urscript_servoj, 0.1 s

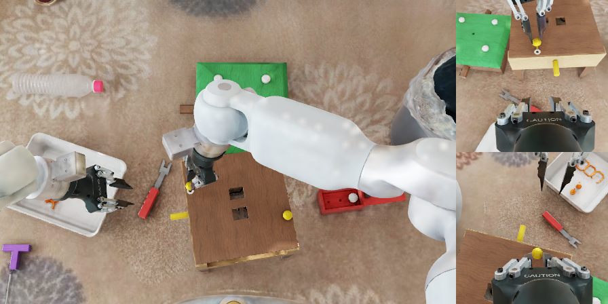R joints -2 80 -59 69 -1 -28 -62, 406 103 202, -15 23 -96, 90 44 -3, 19. L joints 18 -24 51 -90 -27 9 37, 377 233 197, 10 -51 -85, -98 -20 0, 35. Camera 106 14 1238, 34 1 -94, 4 -100 0
servoj([-0.0297, 1.3982, -1.0293, 1.2055, -0.0096, -0.4936, -1.0903]) # right
rq_move(206) # right
servoj([0.3065, -0.4158, 0.8962, -1.5740, -0.4739, 0.1489, 0.6492]) # left
rq_move(166) # left

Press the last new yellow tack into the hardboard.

rq_move(255) # right
rq_move(163) # left
